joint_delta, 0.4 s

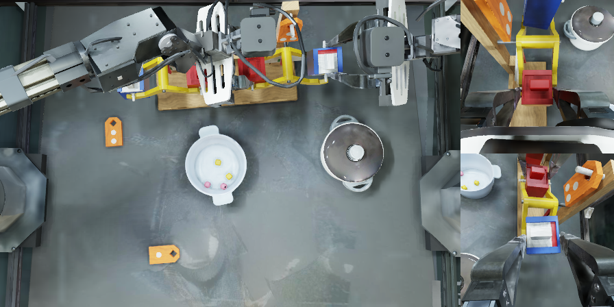R joints -55 -19 37 50 44 -93, 224 -165 213, 11 74 -67, 96 8 25, 40. L joints 29 18 -4 163 -47 -147, 223 -24 163, 6 -55 -84, -100 -8 -1, 40. Camera -2 -9 857, 12 1 -99, 1 -100 -1

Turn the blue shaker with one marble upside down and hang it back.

R488512495500527517460 L500500500500500500460
